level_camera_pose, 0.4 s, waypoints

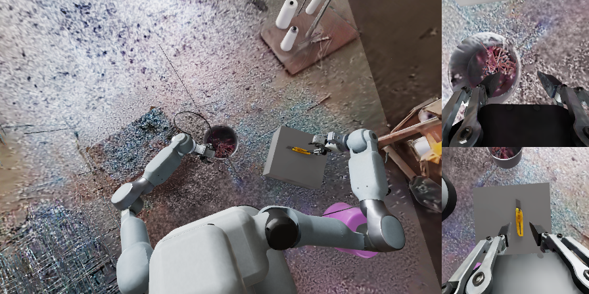R 467 1108 225, -33 94 10, 29 0 96, 42. L -47 1285 208, 47 88 -6, -30 9 -95, 76. Camera 1418, 0 98 20, 100 0 0
R617777306467594510529500596042 L488821302547588494470509405076

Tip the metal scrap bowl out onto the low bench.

L490823302548588493471509405068
